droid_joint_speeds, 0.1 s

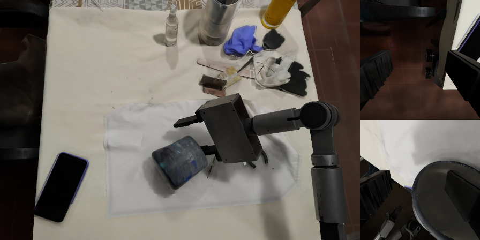R joints 135 -110 -57 -70 26 94 60, 429 -28 66, 7 71 -70, -77 -41 -49, 72. L joints 48 89 -102 -111 -18 147 -25, 343 448 125, 0 -1 -100, 0 -100 1, 72. Camera 265 49 770, 28 -8 -96, -7 -100 6

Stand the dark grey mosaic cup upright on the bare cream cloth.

[0.00, 0.00, 0.00, 0.00, 0.00, 0.00, 0.00, 0.09, 0.00, 0.00, 0.00, 0.00, 0.00, 0.00, 0.00, 0.03]
